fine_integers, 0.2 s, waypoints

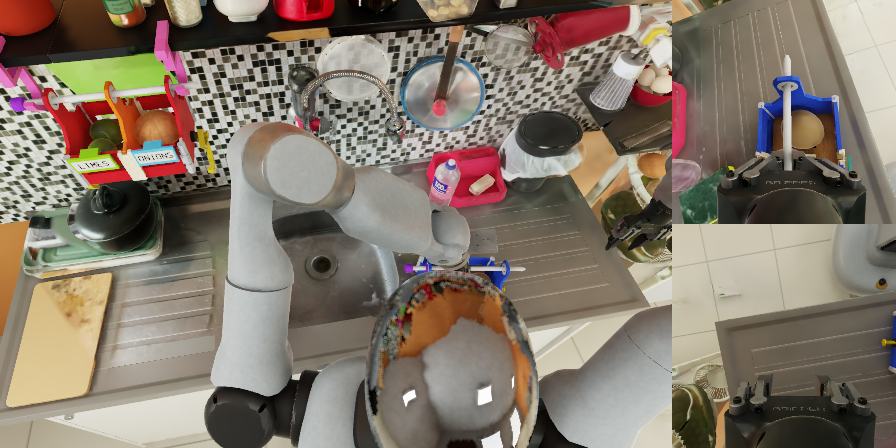R 442 -492 302, 0 0 -100, -12 99 0, 48. L 387 -170 230, 28 -39 -88, -96 -11 -26, 10. Camera -108 80 1127, 54 7 -84, 12 -99 0
44175,-49171,30231,-1888,31351,-25,4797,38747,-16955,22957,21432,-20317,7455,963

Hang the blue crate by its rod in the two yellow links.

44195,-49197,30236,-1816,31378,-3,4948,38587,-16971,25624,21390,-20314,7497,0
